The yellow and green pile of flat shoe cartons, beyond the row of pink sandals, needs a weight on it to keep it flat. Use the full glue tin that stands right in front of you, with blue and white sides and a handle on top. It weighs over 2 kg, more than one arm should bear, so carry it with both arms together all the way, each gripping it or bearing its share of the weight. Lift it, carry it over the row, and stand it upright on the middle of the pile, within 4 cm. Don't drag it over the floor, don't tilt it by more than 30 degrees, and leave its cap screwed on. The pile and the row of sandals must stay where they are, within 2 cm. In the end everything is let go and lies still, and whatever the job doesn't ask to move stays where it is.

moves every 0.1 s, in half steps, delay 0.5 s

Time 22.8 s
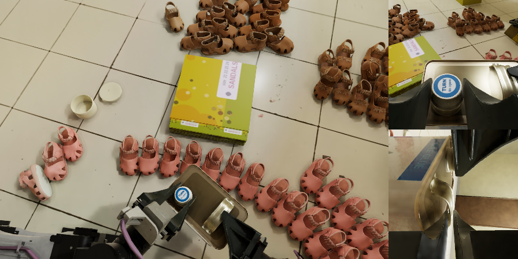C567 R513644261419515556492401515006 L494644278570499572572498430039

R505474566510492504495 L536482542500520492490
R507470570512492503494 L536478550502520492490
R504470550514492505495 L535476532502520492490
R504466552514492505494 L533472533502520492490
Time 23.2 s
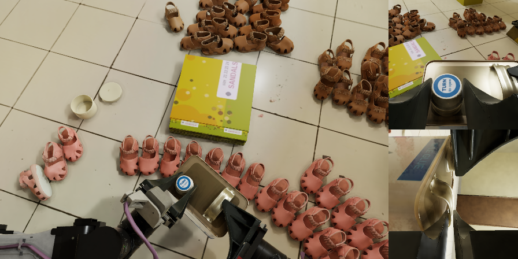C567 R514645269419516556492402517006 L495644286570499572572497430039

R505466558514490503494 L534466537504520490490
R507466564514490503494 L536466544504522490490
R507460566516492501494 L534462547503522488490
R507454566516492501494 L534454549505520486490
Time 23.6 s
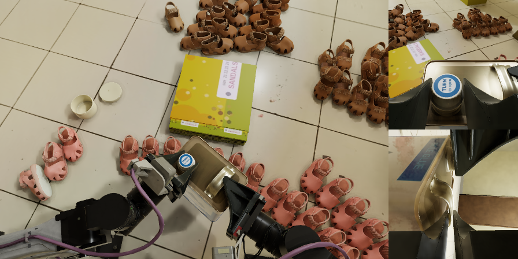C567 R515646283419517556492402518006 L496645299569500573573497431039

R507448560520492501495 L532446545507520486490
R509446562520492501494 L530444547509520486490
R509446564520490501495 L528442549509518486490
R509444562520490501495 L528442547509518486490
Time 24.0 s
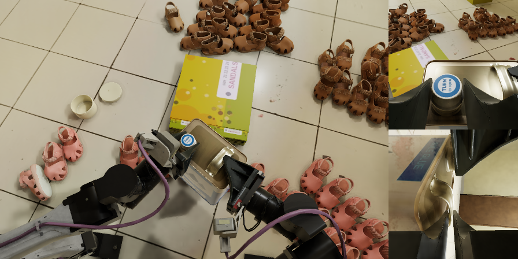C567 R516647295419517556493402519006 L497647312568503573573497432039

R509442562522490501495 L526438549511516485490
R509440562522492501495 L524434549511516483490
R509438560522492501495 L522432547513516483490
R509438562524492501495 L522432551513516483490
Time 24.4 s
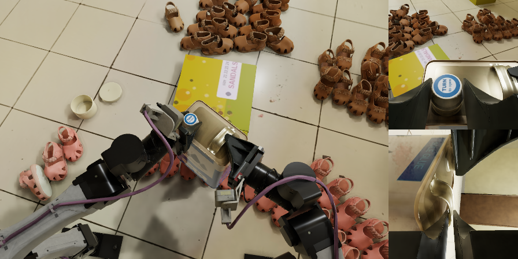C567 R517647309419517556493402520006 L498647325569503573573496432039

R511436562524492501495 L520430553513514485490
R511436558522492501495 L520428549513514485490
R513434558522490501495 L516424549513512485490
R513432560524490501495 L514424553513510485490
